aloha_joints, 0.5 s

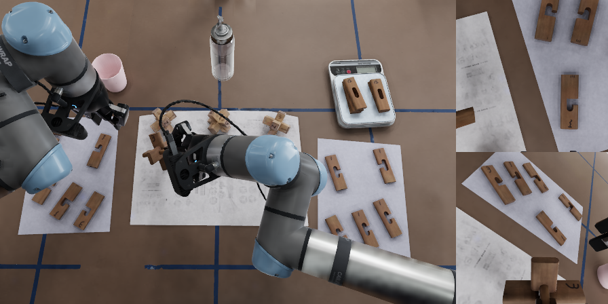R joints 23 -49 76 -31 94 -37, 443 95 106, 31 64 -70, 76 27 59, 10. L joints -43 -121 -96 -92 -119 137, 506 239 114, 0 0 -100, 26 97 0, 46. Camera 182 -25 809, 34 -1 -94, 0 -100 1
[-0.758, -2.118, -1.677, -1.598, -2.074, 2.398, 0.52, 0.401, -0.847, 1.335, -0.539, 1.644, -0.649, 0.11]

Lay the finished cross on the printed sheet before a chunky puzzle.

[-0.767, -2.069, -1.566, -1.753, -2.080, 2.433, 0.53, 0.380, -0.778, 1.173, -0.483, 1.605, -0.700, 0.00]
